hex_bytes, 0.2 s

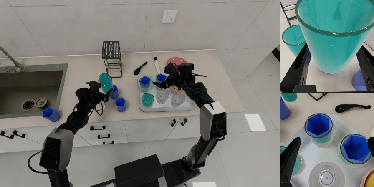R 131 671 520, -65 47 59, 67 0 74, 99. L -180 706 470, 42 26 87, 90 0 -44, 67. Camera 869, 2 85 52, 100 -2 0

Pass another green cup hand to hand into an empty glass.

8766DE7AF8EF8047890E783697384274B7FB845C0F
